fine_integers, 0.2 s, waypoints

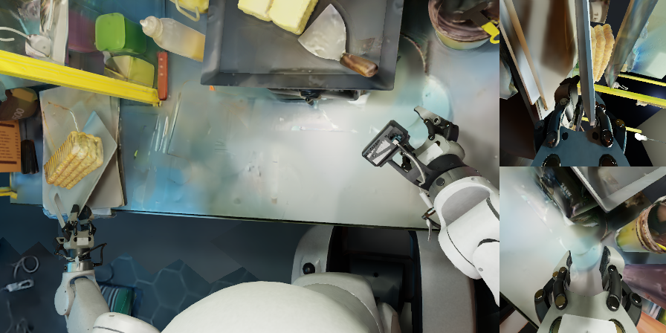R 369 -153 117, 67 42 -61, 68 -68 27, 55. L 174 733 83, 97 16 -15, 12 21 97, 8. Camera 304 -200 865, -1 44 -90, -1 -90 -44
36918,-15319,11738,-24569,-12021,-13380,5496,17414,73283,8346,10673,15294,11161,813

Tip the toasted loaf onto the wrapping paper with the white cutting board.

36899,-15329,11723,-24566,-12024,-13375,5622,17591,73892,9102,10622,15782,10581,0
